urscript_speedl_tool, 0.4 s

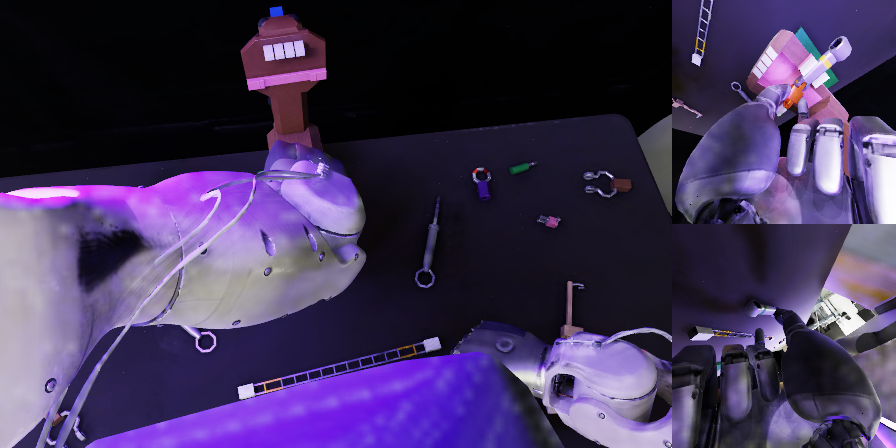R 131 758 97, -46 84 -29, 53 0 -85, 32, tips -49 -71 195, -47 -115 200, -27 -77 97, -7 -80 92, 12 -87 82. L -36 635 305, -19 98 2, -20 -6 98, 18, tips -45 78 187, -44 111 193, -27 81 96, -7 82 90, 12 88 79. Camera 798, 0 91 42, 100 0 0

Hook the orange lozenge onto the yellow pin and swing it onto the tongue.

speedl(in_tool([0.000, 0.000, 0.000, 0.00, 0.00, 0.00]), a=5) # right
rq_move(164) # right
set_thumb([0.000, 0.000, 0.000]) # right
set_index([0.000, 0.000, 0.000]) # right
set_middle([0.000, 0.000, 0.000]) # right
set_ring([0.000, 0.000, 0.000]) # right
set_little([0.000, 0.000, 0.000]) # right
speedl(in_tool([0.000, 0.001, 0.001, 0.00, -0.01, 0.00]), a=5) # left
rq_move(170) # left
set_thumb([-0.002, -0.004, 0.001]) # left
set_index([0.000, 0.000, 0.000]) # left
set_middle([0.000, 0.000, 0.000]) # left
set_ring([0.000, 0.000, 0.000]) # left
set_little([0.000, 0.000, 0.000]) # left
